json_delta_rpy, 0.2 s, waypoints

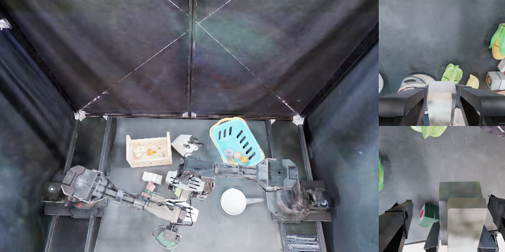R -8 24 149, -20 6 -98, -27 -96 -1, 62. L -51 29 142, 26 -6 -96, 26 96 1, 33. Camera -222 9 1248, 43 -1 -90, 2 -100 2

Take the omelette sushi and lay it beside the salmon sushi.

{"right": {"position": {"x": 20.2, "y": -9.6, "z": 10.0}, "rotation": {"roll": -0.4, "pitch": 0.0, "yaw": -0.3}, "grip": 0.99}, "left": {"rotation": {"roll": 0.0, "pitch": 0.0, "yaw": 0.6}, "grip": 0.00}}
